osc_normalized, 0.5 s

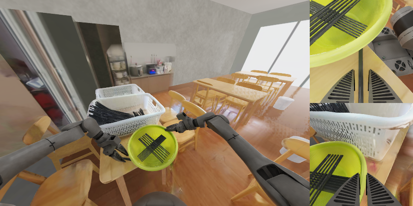R 583 -59 106, 35 72 -60, 85 -52 -13, 16. L 390 246 27, -6 -50 -86, -98 18 -3, 36. Base. Camera 48 26 672, 86 2 -51, 1 -100 -1

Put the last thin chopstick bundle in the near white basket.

[0.000, 0.000, 0.000, 0.000, 0.000, 0.000, 0.81, 0.013, 0.001, -0.009, 0.006, -0.004, -0.007, 0.83, 0.000, 0.000, 0.000]
